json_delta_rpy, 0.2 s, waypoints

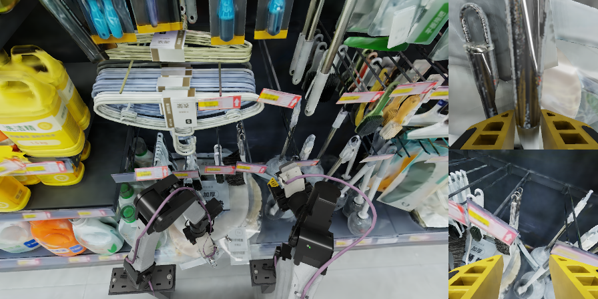R 192 -212 585, 91 21 -36, 31 -92 24, 43. L 163 55 173, 0 5 -100, -48 88 4, 22. Camera -161 -26 1245, 57 -3 -82, -6 -100 0

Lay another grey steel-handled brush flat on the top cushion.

{"right": {"position": {"x": 0.0, "y": 0.1, "z": -0.1}, "rotation": {"roll": 0.0, "pitch": 0.0, "yaw": 0.1}, "grip": 0.46}, "left": {"position": {"x": 0.6, "y": -1.0, "z": 0.0}, "rotation": {"roll": -0.2, "pitch": -0.4, "yaw": 0.0}, "grip": 0.42}}
